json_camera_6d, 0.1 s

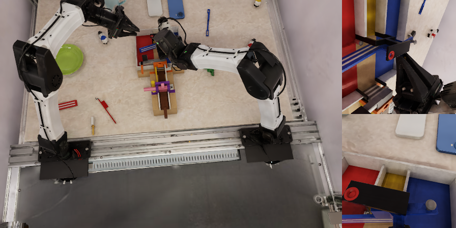R -26 -299 941, -27 -55 79, 94 -33 9, 10. L -137 -317 876, 80 16 57, 56 -53 -64, 18. Camera 912, 0 -28 -96
{"right": {"position": [-0.026, -0.299, 0.941], "rotation": [-0.210, -0.763, -0.611, 0.939, -0.331, 0.091], "gripper": 0.010}, "left": {"position": [-0.137, -0.317, 0.876], "rotation": [-0.200, -0.833, 0.516, 0.561, -0.529, -0.637], "gripper": 0.018}}

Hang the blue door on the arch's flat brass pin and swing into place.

{"right": {"position": [-0.026, -0.299, 0.939], "rotation": [-0.249, -0.743, -0.621, 0.890, -0.428, 0.155], "gripper": 0.000}, "left": {"position": [-0.137, -0.317, 0.876], "rotation": [-0.199, -0.834, 0.515, 0.561, -0.528, -0.638], "gripper": 0.018}}
